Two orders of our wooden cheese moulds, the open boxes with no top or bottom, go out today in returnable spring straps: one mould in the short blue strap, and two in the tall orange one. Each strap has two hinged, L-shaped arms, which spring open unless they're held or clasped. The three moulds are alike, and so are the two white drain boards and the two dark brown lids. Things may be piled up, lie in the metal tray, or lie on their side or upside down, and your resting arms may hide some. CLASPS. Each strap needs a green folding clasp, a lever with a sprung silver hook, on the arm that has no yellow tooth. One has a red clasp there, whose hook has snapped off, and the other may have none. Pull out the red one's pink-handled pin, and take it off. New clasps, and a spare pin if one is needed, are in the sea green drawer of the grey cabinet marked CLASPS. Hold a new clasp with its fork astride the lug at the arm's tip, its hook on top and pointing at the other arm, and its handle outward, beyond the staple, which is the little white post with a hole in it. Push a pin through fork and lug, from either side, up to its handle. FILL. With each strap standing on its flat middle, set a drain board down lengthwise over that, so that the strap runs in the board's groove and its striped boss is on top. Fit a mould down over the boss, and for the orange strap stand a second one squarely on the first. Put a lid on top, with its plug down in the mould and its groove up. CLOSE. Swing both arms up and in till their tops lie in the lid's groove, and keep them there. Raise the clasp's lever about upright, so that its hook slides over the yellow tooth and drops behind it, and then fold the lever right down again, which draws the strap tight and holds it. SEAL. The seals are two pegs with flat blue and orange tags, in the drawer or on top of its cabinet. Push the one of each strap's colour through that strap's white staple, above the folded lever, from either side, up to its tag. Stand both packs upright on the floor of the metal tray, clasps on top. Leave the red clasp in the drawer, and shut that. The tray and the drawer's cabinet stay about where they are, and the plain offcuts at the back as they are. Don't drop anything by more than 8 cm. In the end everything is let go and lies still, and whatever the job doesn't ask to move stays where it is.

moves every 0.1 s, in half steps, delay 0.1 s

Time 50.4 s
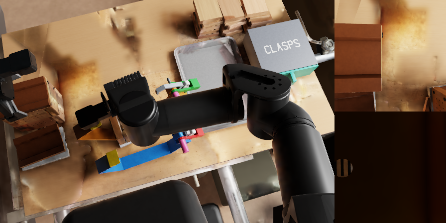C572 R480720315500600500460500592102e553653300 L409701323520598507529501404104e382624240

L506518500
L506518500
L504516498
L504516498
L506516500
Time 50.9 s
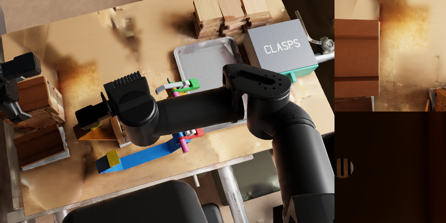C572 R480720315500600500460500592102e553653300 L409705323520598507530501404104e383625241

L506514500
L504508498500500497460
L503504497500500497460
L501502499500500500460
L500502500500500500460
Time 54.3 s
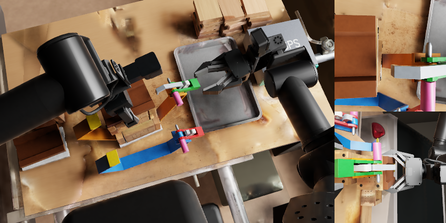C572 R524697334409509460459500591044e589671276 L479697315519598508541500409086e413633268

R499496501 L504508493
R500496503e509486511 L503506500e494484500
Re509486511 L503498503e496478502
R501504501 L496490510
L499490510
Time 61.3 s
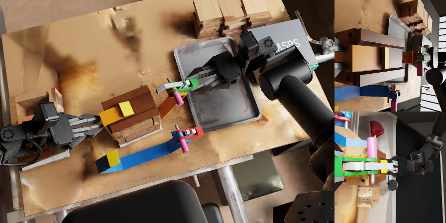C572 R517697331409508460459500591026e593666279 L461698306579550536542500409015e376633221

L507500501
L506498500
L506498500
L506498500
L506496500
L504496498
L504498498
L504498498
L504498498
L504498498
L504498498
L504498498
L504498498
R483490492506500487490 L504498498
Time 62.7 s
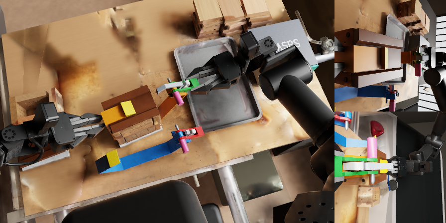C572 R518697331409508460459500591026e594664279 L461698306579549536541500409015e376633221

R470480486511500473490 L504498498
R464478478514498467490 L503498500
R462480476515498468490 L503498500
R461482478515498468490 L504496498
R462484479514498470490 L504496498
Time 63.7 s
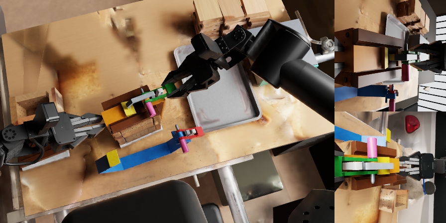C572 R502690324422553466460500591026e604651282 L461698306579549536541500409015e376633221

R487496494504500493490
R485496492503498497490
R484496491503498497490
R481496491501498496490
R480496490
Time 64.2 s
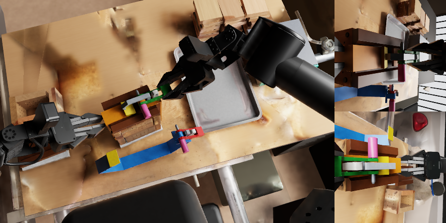C572 R499690324426559467460500592026e603649284 L461698306579549536541500409015e376633221

R485496492
R488498492
R488498492
R488498492
R490498491
R490498491
R490498491
R490498491
R490498491
R490498491
R490498491
R490498491
R490498491
R494498495500500500490
R497500497
R497492497506500487490
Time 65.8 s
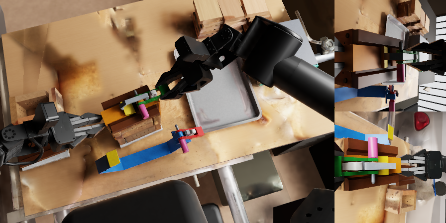C572 R499690324426560468460500592026e602648285 L461698306579549536541500409015e376633221

R497484497513498474490 L504498498
R496474499517498467490
R494470497518498465490
R491470498520498466490
R489470498518498468490
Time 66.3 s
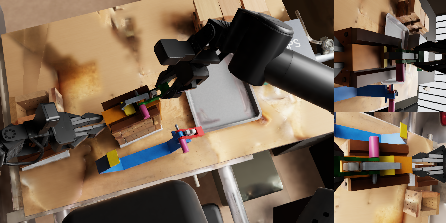C572 R500686324450584479461500592026e597641293 L462698306580549536541500409015e376633221

R486470495517496467490
R484468494518496465490
R481470494518496465490
R480470492518496465490
R478472491518496465490
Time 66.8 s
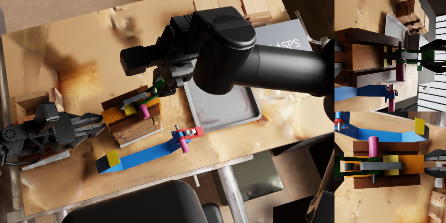C572 R498680323481598492461500592026e582629303 L462698306579549536541500409015e376633221

R477472490520496466490
R474474490518494465490
R473474489518494465490
R473478489517494467490
R476482491514494472490
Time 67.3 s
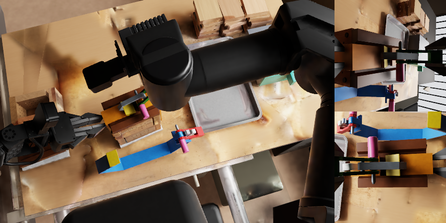C572 R495676321509599504461500592026e563614308 L461698306579549536541500409015e376633221

R480484492513496477490
R481486491510498480490e429442489
R481488491510498480490e430444485
R480486492512496481490
R481490494509496484490
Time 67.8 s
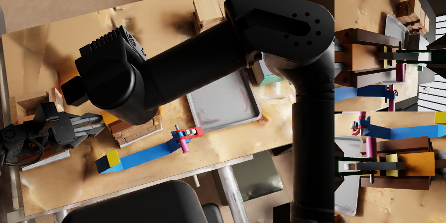C572 R492674320530594514460499592026e546601307 L461698306579549536541500409015e376633221

R486492495504496493490
R490494496
R493496496
R493496496
R493496496
R493496496
R493496496
R493496496
R493496496
R493496496
R493496496
R493496496
R493496496
R501500501494498516490
R509506505486498530490
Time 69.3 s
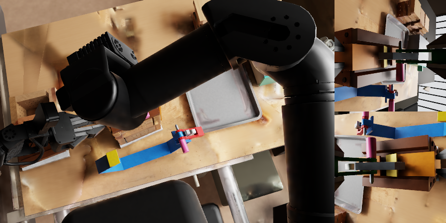C572 R492674320529594515459498591026e546602306 L461698306579549536541500409015e376633221

R513510506482500538490
R513510506482500538490
R512512505483500536490
R510512504483500536490
R510512504483500536490
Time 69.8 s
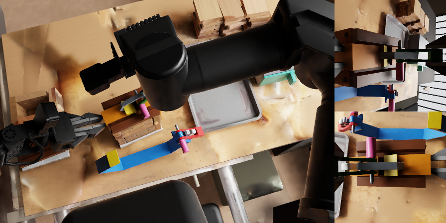C572 R495677322498600500459499591026e570615307 L462698306579549536541500409015e376633221

R509514502483500536490e585556478
R507514501483502536490e579554469
R507516501483500536490
R506516500483500536490
R506518500483500536490
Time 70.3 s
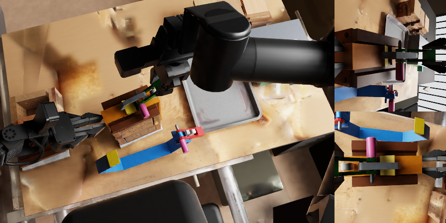C572 R498681324465592486460499592026e591630300 L461698306579549536541500409015e376633221

R503518500483500536490
R501518499483500536490
R501518499483500533490
R500516497486500528490
R498512496488500522490
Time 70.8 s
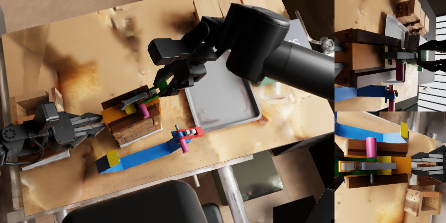C572 R499686324441577475460500592026e601638291 L461698306579549536541500409015e376633221

R497512497490500520490
R497512497490500520490
R496512496490500520490
R496510496492500517490
R497506494496500510490
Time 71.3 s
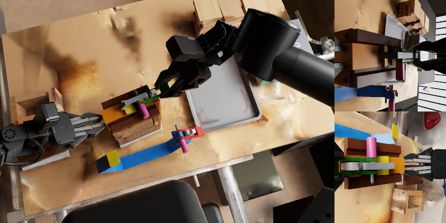C572 R499688324431565470460500592026e603642288 L461698306579549536541500409015e376633221

R496502496
R497500497499500501519 L501500499500500500536
R497500497499500501519 L501500499500500500536
R497500497499500501517 L499502499500500500525
R497498500500500500505 L492504503499498501507
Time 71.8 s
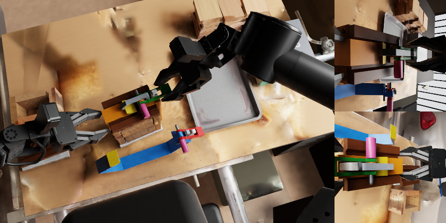C572 R499689323430564469460500592043e604643287 L463697306580548535540500408049e376633221

L490506502
L493504502
L496502502
L496502502
hold
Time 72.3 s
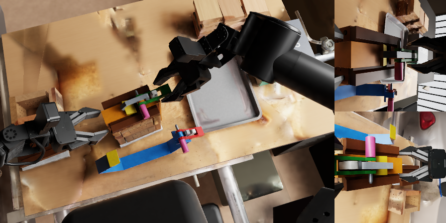C572 R499689324430564469460500592044e604642287 L462698306580549536541500409049e376633221

hold
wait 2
R516486506
R533472514
R549480520500512500500
R553496519498522496500
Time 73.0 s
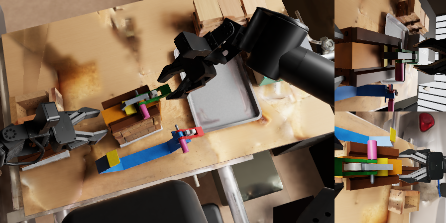C572 R503685326429564471462500593044e608639285 L462698306579549536541500409049e376633221

R573518515495534490500
R586526516495542490500
R603534515495550487500
R608536515494552486500
R611536514492552488500
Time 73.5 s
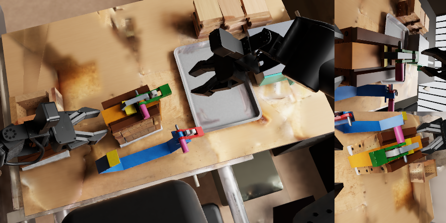C572 R525690331428569497501505600044e620629273 L462698306579549536541500409049e376633221

R613538516492554488500
R614540514494554486500
R614538512492554485500
R612538513491554486500
R612536513492554488500
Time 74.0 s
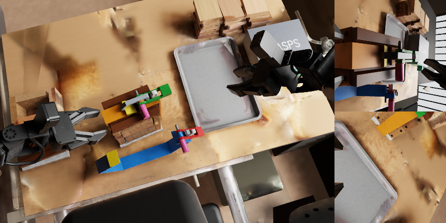C572 R552698336441577526549508587044e627616261 L462698306579549536541500409049e376633221

R614538514494556486500
R614536514494556486500e502460486
R611536514492554488500e500464492
R617540511491554486500
R610538510492552488500
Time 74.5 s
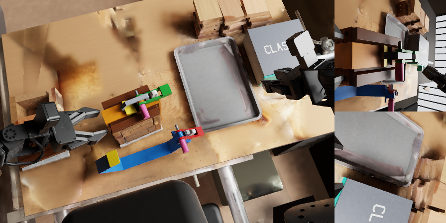C572 R579707341468583545586505552044e629609256 L462698306579549536541500409049e376633221

R604532513495548487500
R578524509495536490500
R557518506497526494500
R530510503497514497500
R513506498
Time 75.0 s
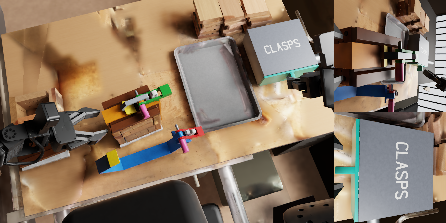C572 R596712343488587548597500525044e629609256 L462698306579549536541500409049e376633221

hold
hold
hold
R500520508
R498538517
R494546519500502500500
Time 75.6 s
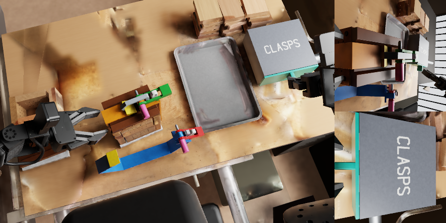C572 R596715345488587548597500525044e628612257 L462698306579549536541500409049e376633221

R497546519
R498528511500502500460
R500510503500502500460
R503500500500500500469
R501500499500500500488
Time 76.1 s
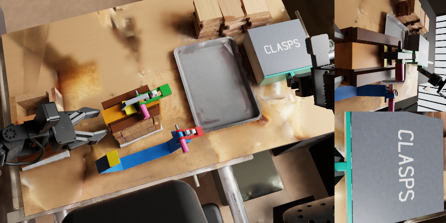C572 R595721347489587549597500523012e628617260 L462698306579549536541500409049e376633221

R501500499500500500489
R501500499500500500489
R509500473
R514500446
R519502431
R519502431
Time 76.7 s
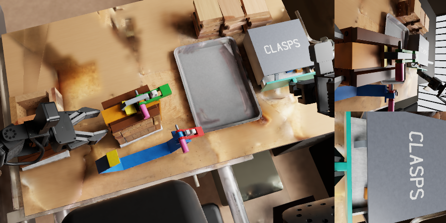C572 R598721338488586549597500523012e629611257 L462698306579549536541500409049e376633221

R519502431
R519500428
R519500428
R519500431
R519500431
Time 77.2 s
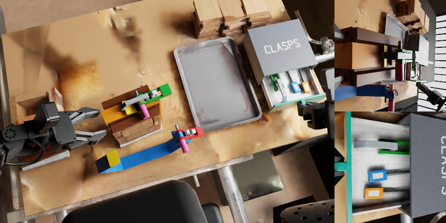C572 R602721322488586549597500524012e629602252 L462698306579549536541500409049e376633221

R519500431e491462495
R512500457e493476502
R506502484
R504502496499500499534
R503500497499500499534
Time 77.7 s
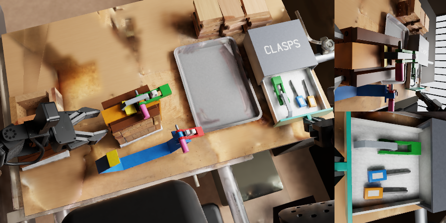C572 R604721314488587549597500524026e628597251 L462698306579549536541500409049e376633221

R501500499500500500527
R500500500500500500509
hold
hold
hold
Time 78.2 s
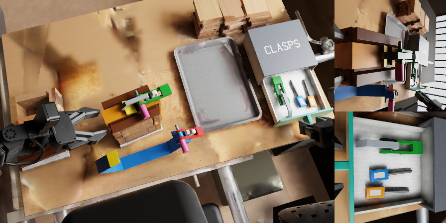C572 R604721314489587549597500524044e627594250 L462698306579549536541500409049e376633221

hold
R505466483496500499500
R508432467490500496500
R509430478480500492500
R501446493471498493500
R496468507484498497500
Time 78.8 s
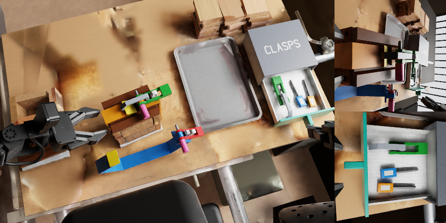C572 R605710307492594534597500523044e624585248 L462698306579549536541500409049e376633221

R499486510
hold
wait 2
R507498525499502499492
R512494549496502499492
R515502584496504499495 L507498504
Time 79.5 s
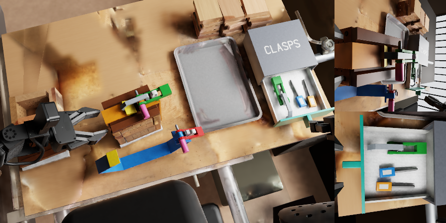C572 R607708315494595531598499522038e624588252 L462698306579549536541500409049e376633222

R518516600496506499500 L513494509500502500500
R515536600494506500490 L512494508500502500483
R514548591494506500490 L506496505500502500483
R509550565497504500491 L501500501500500500488
R504544544499504501500
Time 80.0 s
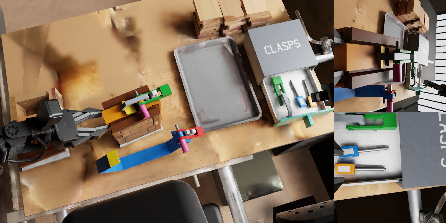C572 R611717335496596526598499518027e626604260 L463697307580550535540500408036e376633223

R500536521
R496528510
R499516501
R500506500
hold
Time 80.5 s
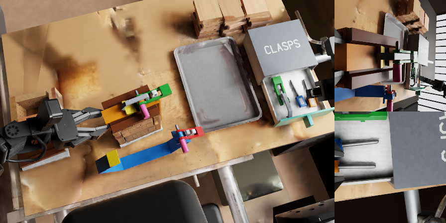C572 R611722336496597526599500517026e627614262 L463697307580550535540500408036e376633223

hold
R501512501
R500524500
R497528497
R498528496
R500516497
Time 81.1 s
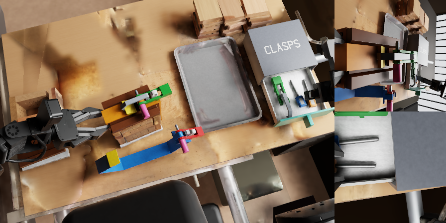C572 R611727337496596526598500517026e627616262 L463697308580549535540500409036e376633223

R501508490
R502502486
R505504480 L501500499500500500507
R503502481
R503502481
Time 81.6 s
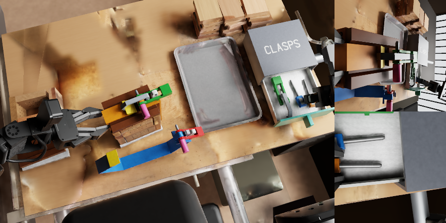C572 R612728333496596526599500517026e627614262 L463697308580549535540500409036e376633223

R502500483
R502502483
R501500490497500500474
R500500494497500500474
R501500499500502500481
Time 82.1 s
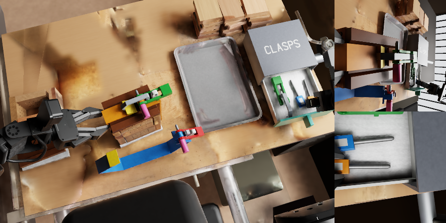C572 R612728331496597525599500517020e627612262 L463697307580549535540500409036e376633223

R500500500500502500481
R499500499500500500481
hold
hold
hold
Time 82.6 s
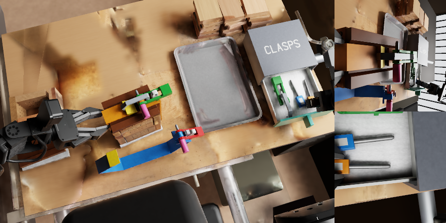C572 R612728331496597526599500516020e627611262 L463697307580549535540500409036e376633223

hold
R500484500
R500468503
R502446507
R500434506
R500440503
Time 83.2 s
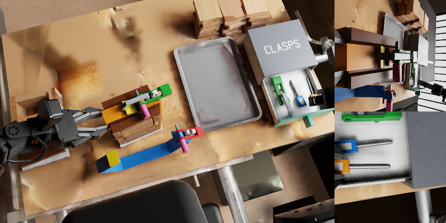C572 R611719331496597525599500516020e626605261 L463697307580549535540500409036e376633223

R499450501
R474470496500496500490
R451484491500494500490
R413492483500490500490
R391490480500486500490
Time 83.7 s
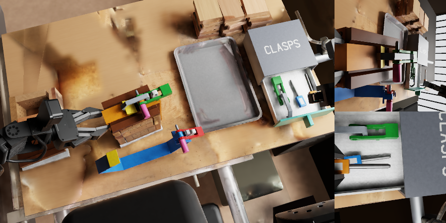C572 R600712328496597524598499521020e626600260 L463697307580549535540500409036e376633223

R373484474500486503490
R370478471500486503490
R370472468500488503490
R372466468500490503490e499534516
R372464465500490503490e501554517
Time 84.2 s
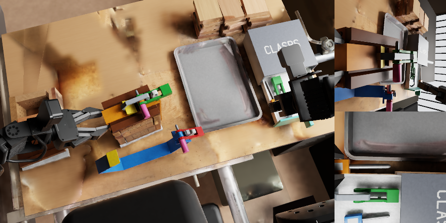C572 R572707320494597523596499529020e626610262 L463697307580549535540500409036e376633223

R375464462500490503490
R372462459499492504490
R369458462500494506490
R358452466502492510490
R362450467503492508490
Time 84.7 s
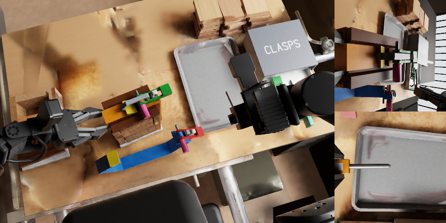C572 R539697308493597522594499535020e619637270 L463697307580549535540500409036e376633223

R371452467503494506490e442502588
R375452462503492503490
R382450469506492500490e428428618
R381450470507492498490e409424618
R406460479510494498490e415432593
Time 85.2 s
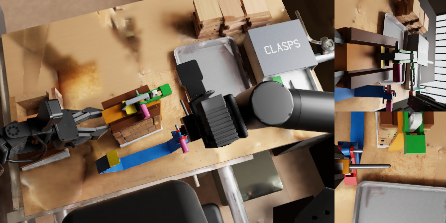C572 R511688300490597522593501538020e605638288 L463697307580549535540500409036e376633223

R430470488510494498490
R467484497506496500490
R490494502
hold
hold
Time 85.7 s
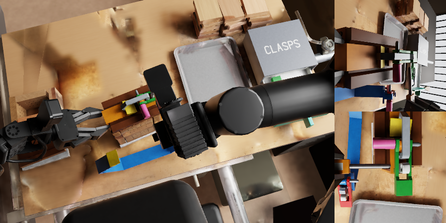C572 R504685299490596525592499540020e595631297 L463697307580549535540500409036e376633223

hold
R499498507
R498498511
R497496516
R497496516e498462509
R496498510e498464509
R503496508
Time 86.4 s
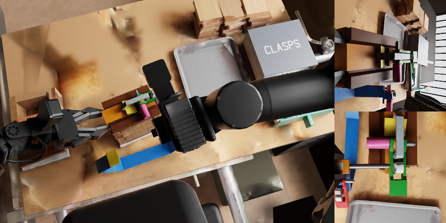C572 R504684301490596525592499540020e595628298 L463697307580549535540500409036e376633223

hold
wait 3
R497502503
R495502509
R491502516
R490500520e488466510
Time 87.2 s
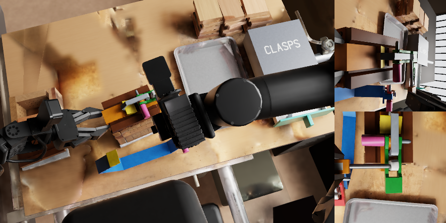C572 R503685303490596525592499540020e594626299 L463697307580549535540500409036e376633223

R486500528e485458513
R486498536
R486498536
R486498530
R488498525e485472508
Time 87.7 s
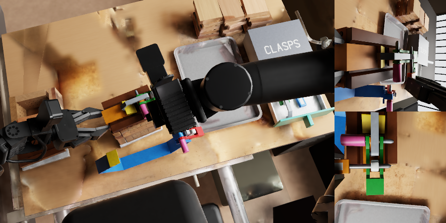C572 R500685310490596524592499540020e591620301 L463697307579549535541500409036e376633223

R492498515e489468506
R495496514
R495498514
R494498516
R492498517e487478505
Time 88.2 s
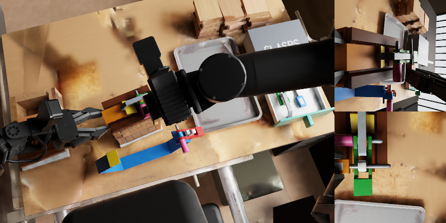C572 R498685314490596524592500540020e589616302 L463697307579549535540500409036e376633223

R492498517e487474505
R496496513
R497498506
R499498504
R497498503
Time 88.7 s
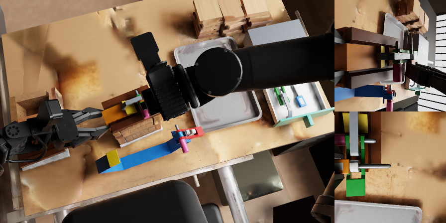C572 R498685316490596525592499540020e587614303 L463697307579549535540500409036e376633223

R497498503
R499498504
R497498503
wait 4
R500498500500498500514 L500498500500500500515
R500498500500498500511 L500498500500500500515
R500498500500500500509 L499500501500500500511
R503504497
